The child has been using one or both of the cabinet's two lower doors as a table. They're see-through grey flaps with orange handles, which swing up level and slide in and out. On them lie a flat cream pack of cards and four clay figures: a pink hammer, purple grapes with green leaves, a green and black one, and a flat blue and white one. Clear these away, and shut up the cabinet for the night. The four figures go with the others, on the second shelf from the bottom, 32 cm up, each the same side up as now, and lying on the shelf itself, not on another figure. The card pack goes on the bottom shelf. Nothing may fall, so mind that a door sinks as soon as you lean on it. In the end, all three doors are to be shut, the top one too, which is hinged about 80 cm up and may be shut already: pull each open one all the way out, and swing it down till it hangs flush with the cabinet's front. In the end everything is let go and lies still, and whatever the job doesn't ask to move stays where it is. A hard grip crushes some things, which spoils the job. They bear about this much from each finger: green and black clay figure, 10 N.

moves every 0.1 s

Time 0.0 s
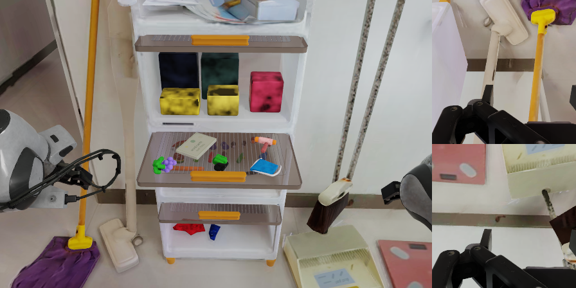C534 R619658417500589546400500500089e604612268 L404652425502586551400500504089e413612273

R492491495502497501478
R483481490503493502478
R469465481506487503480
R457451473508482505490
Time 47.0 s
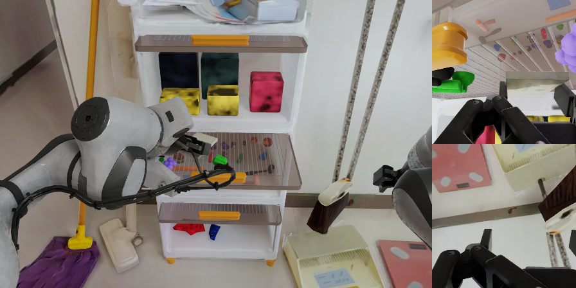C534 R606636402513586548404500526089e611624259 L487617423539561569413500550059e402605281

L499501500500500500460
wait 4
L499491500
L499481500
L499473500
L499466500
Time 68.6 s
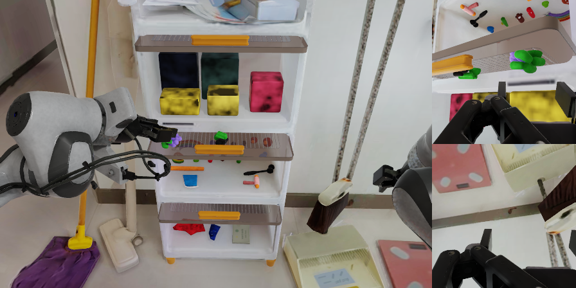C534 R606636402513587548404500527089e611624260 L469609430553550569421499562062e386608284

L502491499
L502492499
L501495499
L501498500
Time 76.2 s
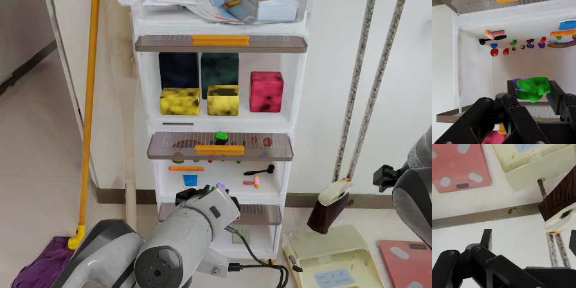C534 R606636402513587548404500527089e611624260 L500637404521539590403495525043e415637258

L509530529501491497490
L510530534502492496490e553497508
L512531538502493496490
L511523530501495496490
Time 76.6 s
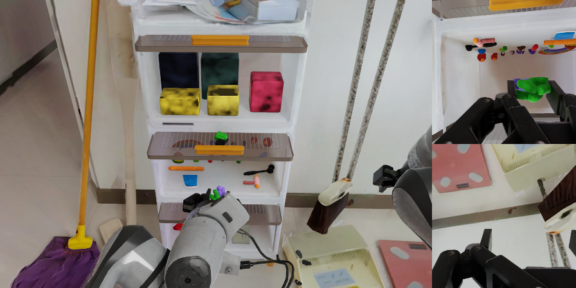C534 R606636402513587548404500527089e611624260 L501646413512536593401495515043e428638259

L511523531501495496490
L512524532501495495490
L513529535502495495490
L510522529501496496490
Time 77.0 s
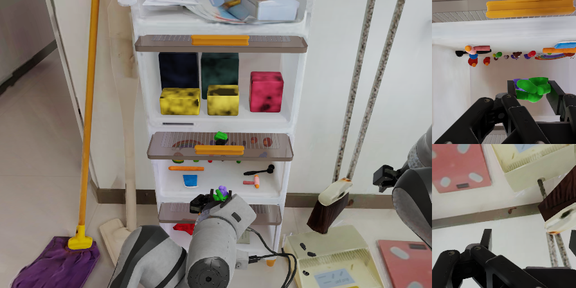C534 R606636402513587548404500527089e611624260 L503654421506533594400496508043e441639263

L509521532501496496490
L510519535501497496490
L510518533501498496490
L508516539501498496490
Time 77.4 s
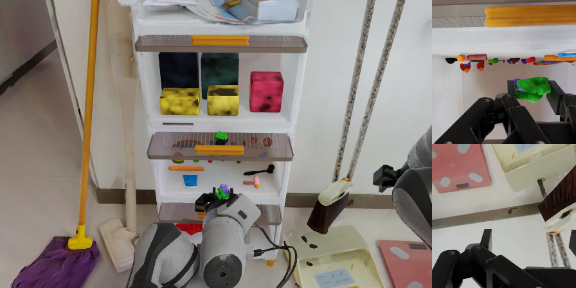C534 R606636402513587548404500527089e611624260 L504660430501531595400496502043e453639268

L507513544500499496490
L507509536500500496490
L506507539499501496490
L507506541498502495490
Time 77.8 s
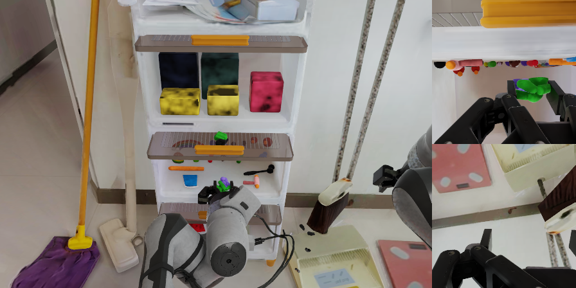C534 R606636402513587548404500527089e611624260 L504662441499529596400496500043e464638277

L506505533498502496490
L506505537498502496490
L506504537498503497490
L506504534498503498490
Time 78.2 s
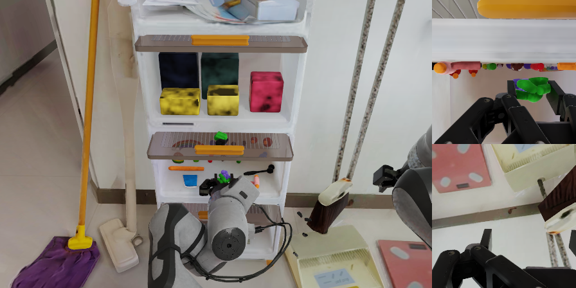C534 R606636402513587548404500527089e611624260 L505664451499530595400499499043e471634286

L505504532498503499490
L505503528499503500490
L506502524499504500490
L505502520499504500490
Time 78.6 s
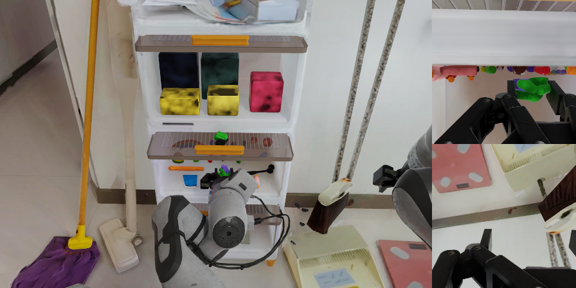C534 R606636402513587548404500527089e611624260 L505665459499530595400500499043e476631295

L505501515499504500490
L504503511499503500490
L504504509499503500490
L504506508499503500490
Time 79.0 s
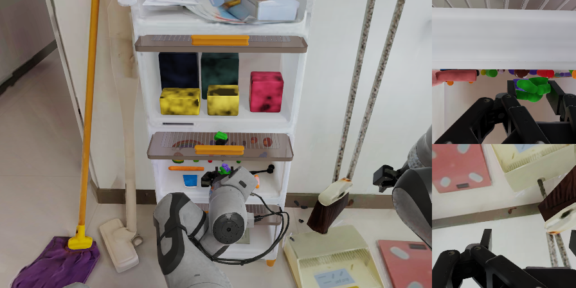C534 R606636402513587548404500527089e611624260 L506667462499531595400500499043e477630298

L503507508500503500490
L502506508
L502503507
L501502505
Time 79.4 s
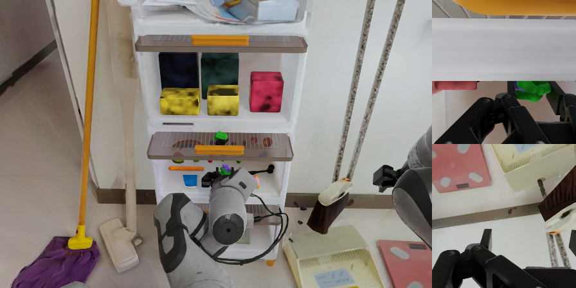C534 R606636402513587548404500527089e611624260 L506668463500530595400499500043e478630300

L501502503
L501502503
L501502502
L501502502
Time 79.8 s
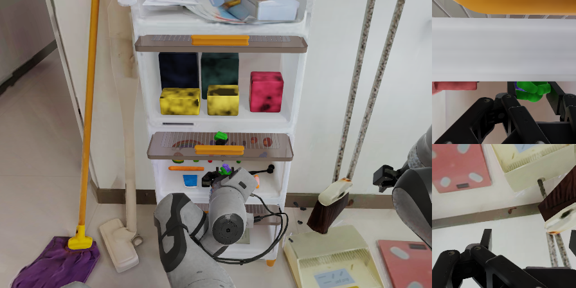C534 R606636402513587548404500527089e611624260 L506668464500530595400499500043e479630300

L501502502499502500518
L500502502498501500518
L500502501498501500518
L500501500499500500518
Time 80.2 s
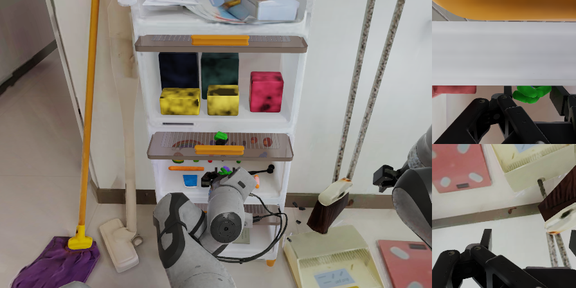C534 R606636402513587548404500527089e611624260 L506669464501531595400500502050e478628302

L501498500500500500510
L501496500
L500496500
L499497500
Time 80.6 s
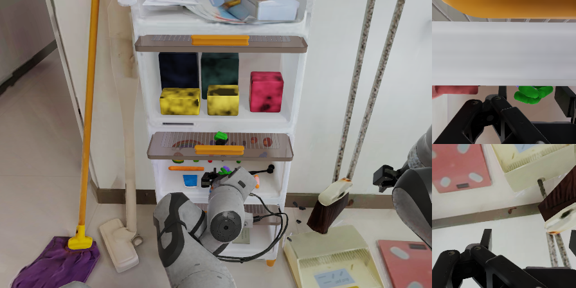C534 R606636402513587548404500527089e611624260 L506669464502532595400500502061e478627302

L499497500
L499498499
L499498499
L499498499
L499498499
L499498499
L499498499
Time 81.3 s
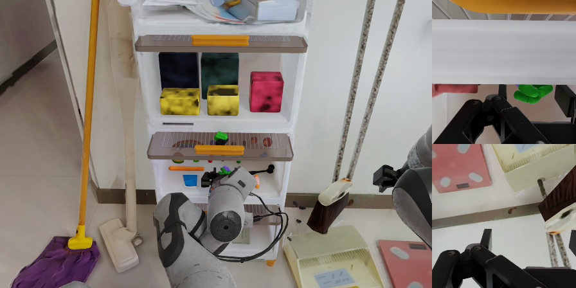C534 R606636402513587548404500527089e611624260 L506669464502532595400500502061e478628302

hold
hold
hold
hold
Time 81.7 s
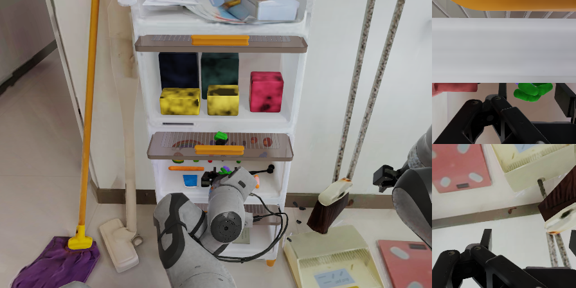C534 R606636402513587548404500527089e611624260 L506668464502531595400499502061e478628302

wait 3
L499502500
L499502500
L499496492
L499491484
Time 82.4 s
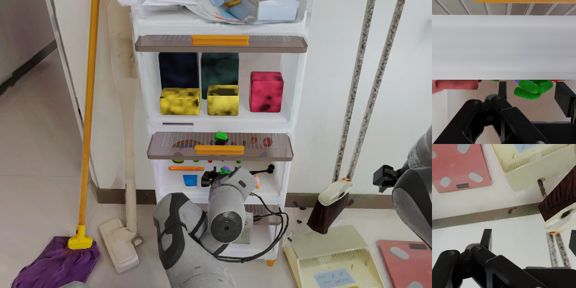C534 R606636402513587548404500527089e611624260 L506667464502531595400499502061e478628300

L499487474
L498486467
L497489459
L496492454
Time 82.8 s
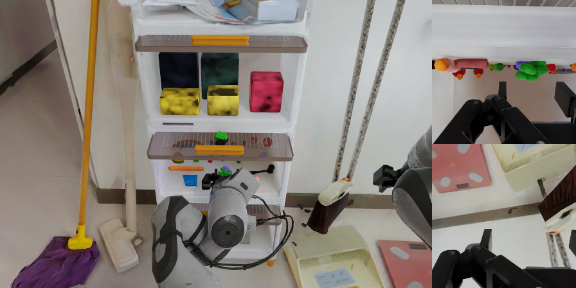C534 R606636402513587548404500527089e611624260 L507663454502532595400501502061e472629291

L495495459
L492494458500500501491
L489492458499500501491
L489492465499500501493
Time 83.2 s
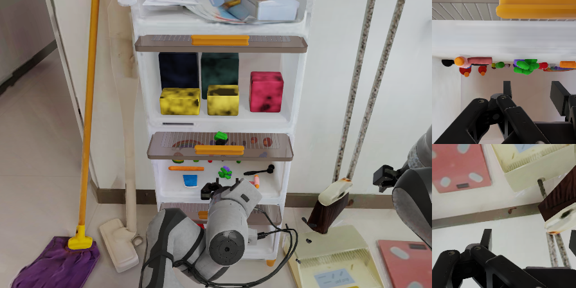C534 R606636402513587548404500527089e611624260 L507662443503533594400500503051e464632280

L486488464495502501500
L483485463492504501500
L480483462489505502500
L480484460487506503500
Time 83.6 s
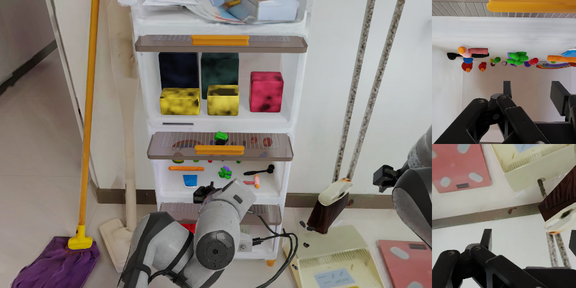C534 R606636402513587548404500527089e611624260 L503655430506539592400502505052e449630270

L481487460485507503500
L481487460485508504500
L485492473489506504500
L484485472489507505500
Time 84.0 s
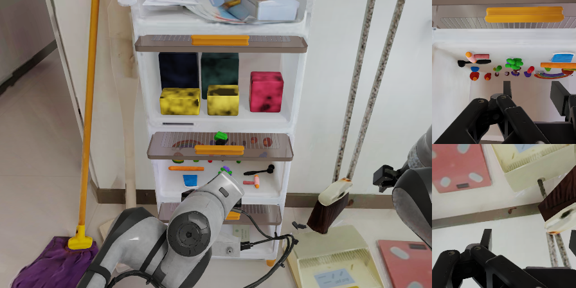C534 R606636402513587548404500527089e611624260 L499651419512551585401503512052e432626265

L482478470488507506500
L481465471488507506500
L485455472489507505500
L489444482491507505500
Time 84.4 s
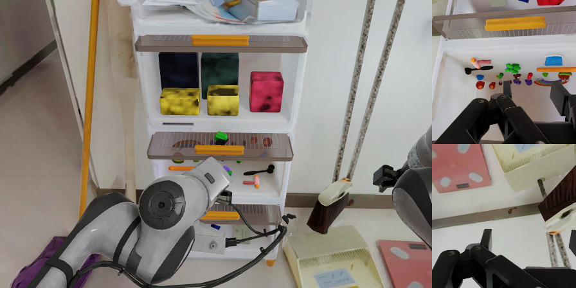C534 R606636402513587548404500527089e611624260 L494641409517564575402504519052e419625264

L492437491493506505500
L494432501494505505500
L497430508495504505500
L500437517496502505500
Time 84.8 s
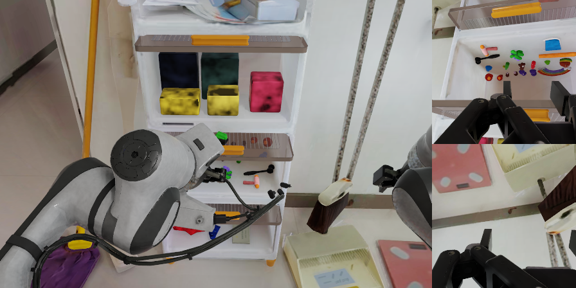C534 R606636402513587548404500527089e611624260 L492624404521568571403504525052e416623265

L503445525497499506500
L507458534498494505500
L510468540500491505500
L513479546502486504500
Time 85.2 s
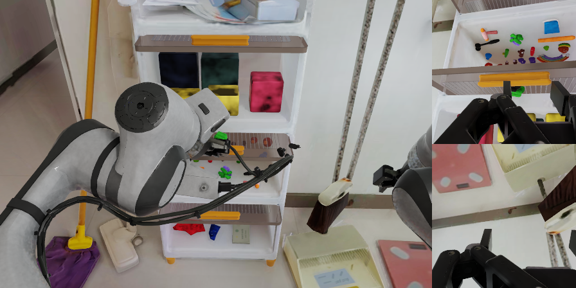C534 R606636402513587548404500527089e611624260 L494611408519569570403503524052e421615271

L516488549504482503500
L513493540504485503500
L512494538505485503500
L510494536506486502500
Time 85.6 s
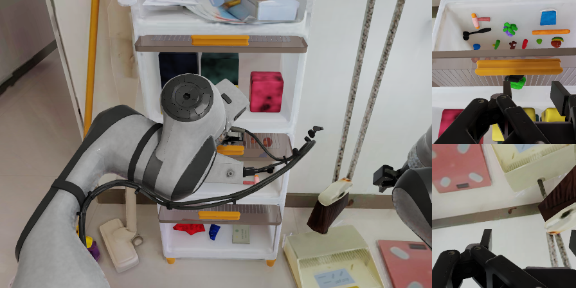C534 R606636402513587548404500527089e611624260 L498610418507568573400501509052e434612276

L510493534507487501500
L509493533507489501500
L508493531506490501500
L507493528505492501500
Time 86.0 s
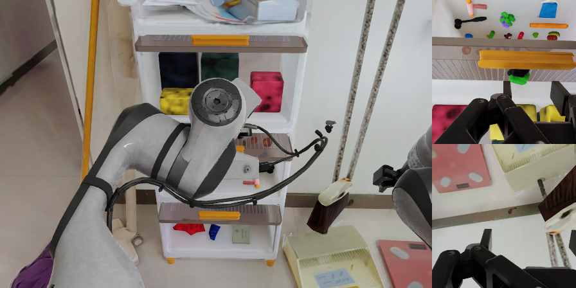C534 R606636402513587548404500527089e611624260 L501610423500565576400501499052e441613279

L506493526505493501500
L506493525505493501500
L505493524504493501500
L505493524504494501500
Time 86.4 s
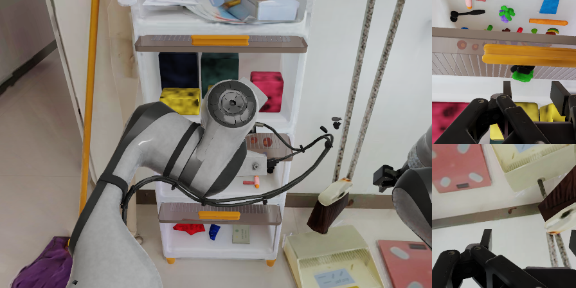C534 R606636402513587548404500527089e611624260 L502611426496563577400501494052e445613280

L504493522504495501500
L503493519503496501500
L502493517503497501500
L502494515503498501500
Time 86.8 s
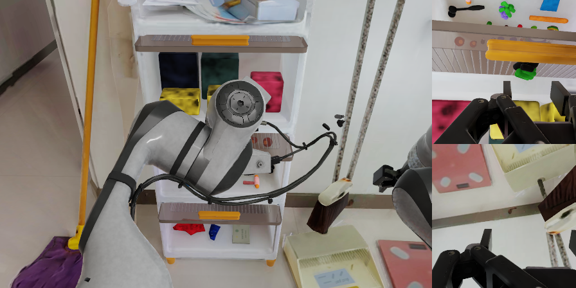C534 R606636402513587548404500527089e611624260 L503610427494563578400501492052e448614281

L501494515502498501500
L501494515
L502495514
L502497510
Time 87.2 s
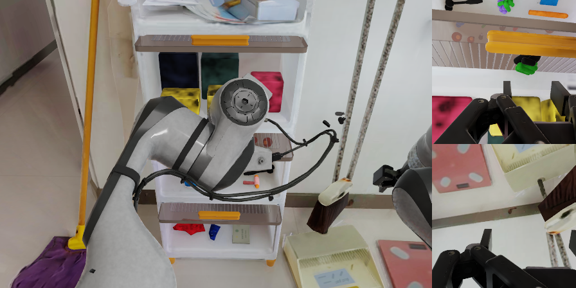C534 R606636402513587548404500527089e611624260 L503609430492561579401500490052e448612283

L502498506
L501499501
hold
L500500497
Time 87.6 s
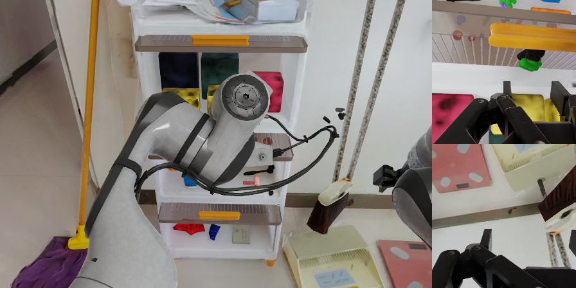C534 R606636402513587548404500527089e611624260 L503609432492561579400500490052e448611285

L499501497
L498501497
L498501497
L498501497
L498501497
L498501498
L498501498
L498502498
L498502498
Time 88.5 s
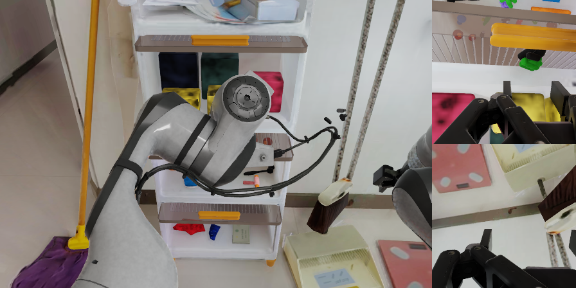C534 R606636402513587548404500527089e611624260 L504608431492561579400500490052e448611285

L498502499
L498502499
L498501499
hold
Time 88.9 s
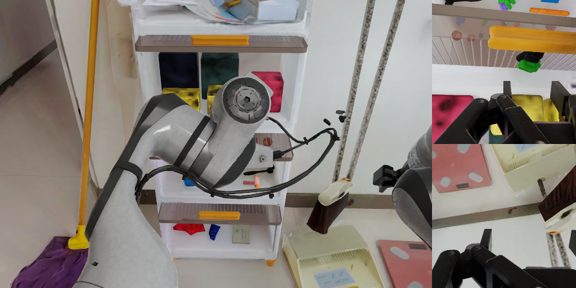C534 R606636402513587548404500527089e611624260 L503609431492561579401500490052e448611284

hold
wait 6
L500507501501499500500
L499513503501497500500
L499517504502496500500
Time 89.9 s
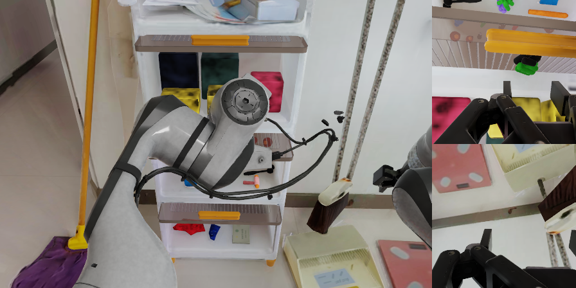C534 R606636402513587548404500527089e611624260 L502610431491561579401500489052e448612284

L500517504502496500500
L501514505503496500500
L501509506504497500500
L501507508504498500500
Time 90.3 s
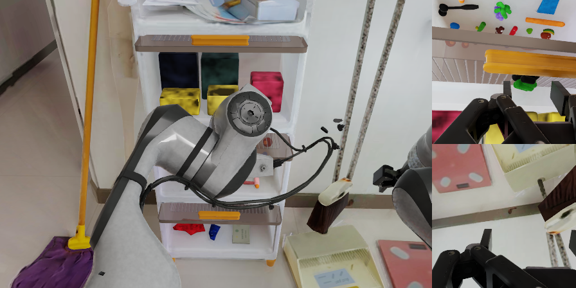C534 R606636402513587548404500527089e611624260 L502615430488562578401500485052e449613283

L501506509504498500500
L501507510504497500500
L501507510504497500500
L501505509504498501486
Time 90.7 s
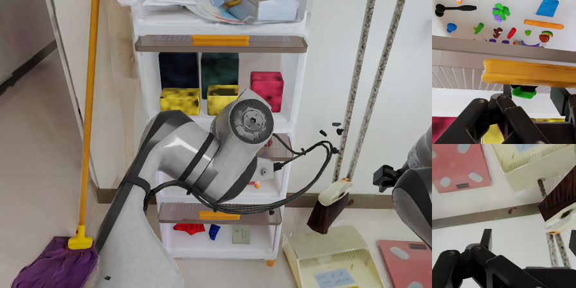C534 R606636402513587548404500527089e611624260 L501618431487561578401501483051e450615282

L502502508503499501486
L502500508503499500488
L503499507
L503499508
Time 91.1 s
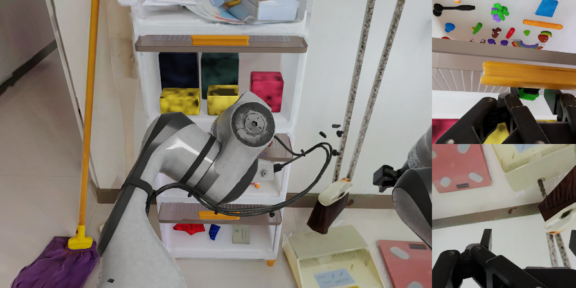C534 R606636402513587548404500527089e611624260 L501618431486560578402500482037e451615282

L503499508
L503499507
L502499504
L502499502
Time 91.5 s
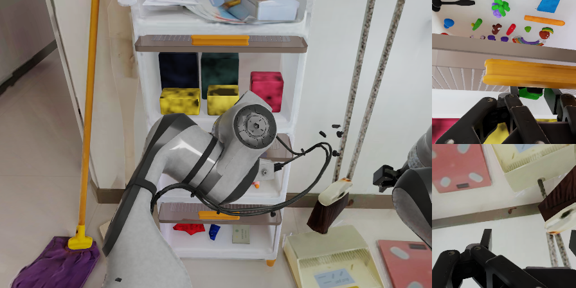C534 R606636402513587548404500527089e611624260 L501618433485559580402500481037e452616282

L502499500
L502499499
hold
hold
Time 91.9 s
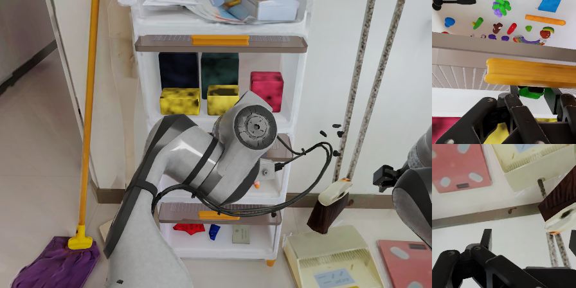C534 R606636402513587548404500527089e611624260 L502618433485558580402501481037e453616282

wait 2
L501500500499501500495
L501500500499501500495
L501500500
L500500500
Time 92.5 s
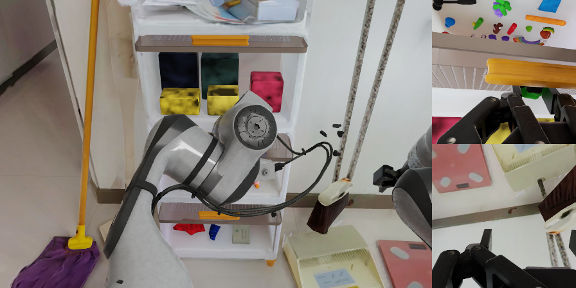C534 R606636402513587548404500527089e611624260 L502618433486558580402501481033e453616282

L500500500
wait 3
L500500500
L501500500
L501491499
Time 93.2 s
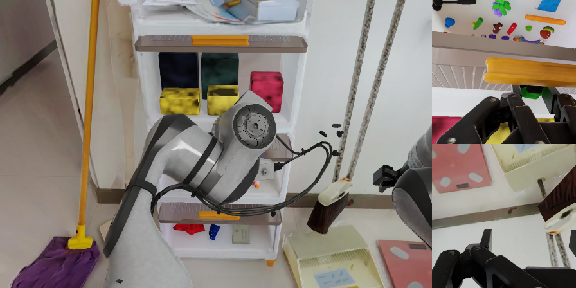C534 R606636402513587548404500527089e611624260 L502618433486558580402501482033e453616282

L501482499
L500476499
L499475499
L499483499
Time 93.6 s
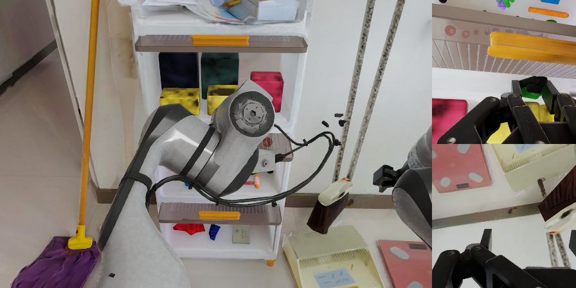C534 R606636402513587548404500527089e611624260 L502612433488558580401502484033e452615283

L498491500
L498497501499498502500
L497499501500497503500
L496500500500497503500
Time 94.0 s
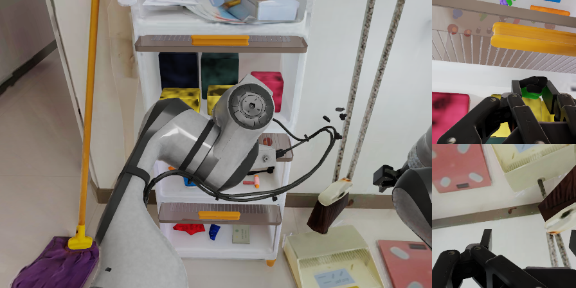C534 R606636402513587548404500527089e611624260 L503610433489559580401503484033e452614284

L496500500500497503500
L497499500500498503500
L498499501501498502500
hold
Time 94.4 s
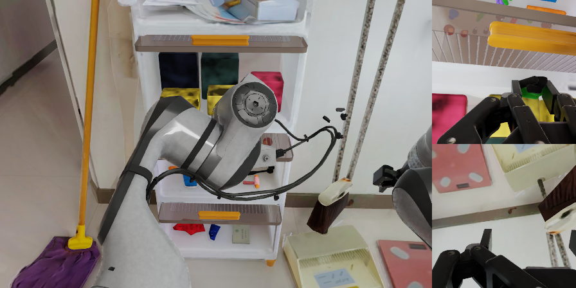C534 R606636402513587548404500527089e611624260 L502610433487559579401501483033e452614285

hold
hold
hold
hold
hold
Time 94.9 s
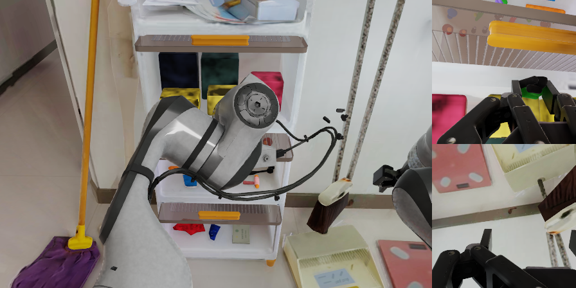C534 R606636402513587548404500527089e611624260 L502610433486559580402500483033e453614285

hold
hold
hold
L496499488500504500500
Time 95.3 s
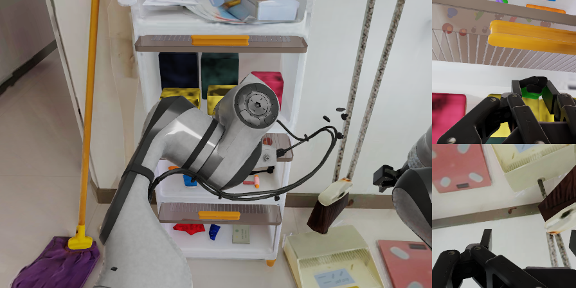C534 R606636402513587548404500527089e611624260 L502610433486559580402501482033e452614284

L492499477499509500500
L488498464499515500500
L483499454498519500500
L483502454498521500500
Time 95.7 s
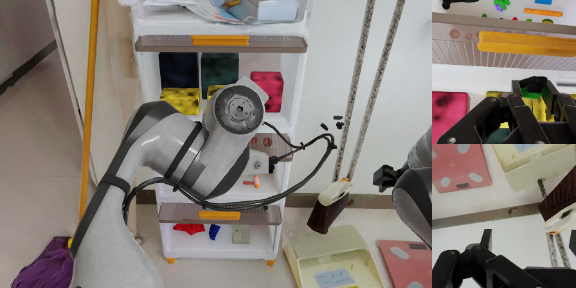C534 R606636402513587548404500527089e611624260 L500607424494559580400500492033e443615278

L483505454498522500500
L483507455499522499500
L487507466500518499500
L488513469501516498500
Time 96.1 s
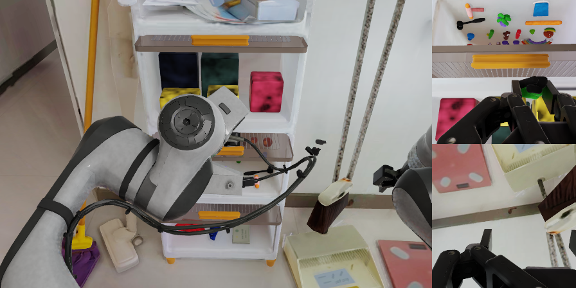C534 R606636402513587548404500527089e611624260 L495607411506561579400500508033e428617270

L489519471503515498500
L489530474505512498500
L489538476507509498500
L490546483509505498500
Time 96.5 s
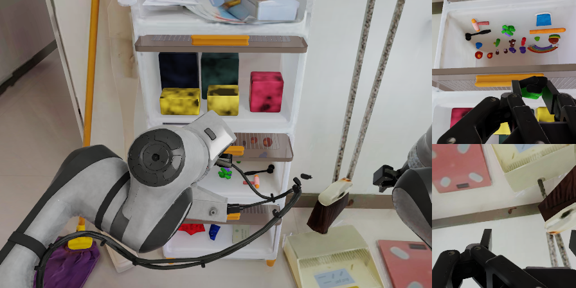C534 R606636402513587548404500527089e611624260 L493612404513559580401500516033e419623265

L491550490510501498500
L492545496510499497500
L493544504510497496500
L494544509510496496500
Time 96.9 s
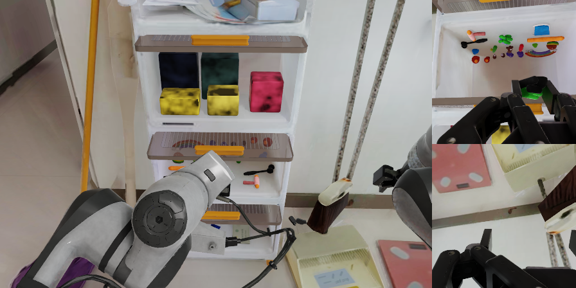C534 R606636402513587548404500527089e611624260 L492626402511553584401497515033e416634259

L495539510508497496500
L497538516508497496500
L499536522507498496500
L500531524507498496500e515501501
